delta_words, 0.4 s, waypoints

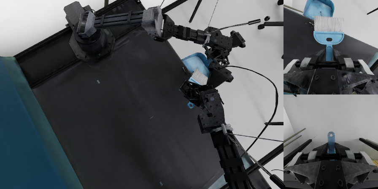R 369 842 340, 10 99 7, 53 1 -85, 22. L 222 676 113, 14 98 16, 80 -2 -60, 24. Camera 792, 0 98 18, 100 0 0

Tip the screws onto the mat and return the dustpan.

R left 1 up 6 near 11 cw 1 close 22 L right 22 down 7 near 50 tipaway 1 cw 1 tipright 2 close 24
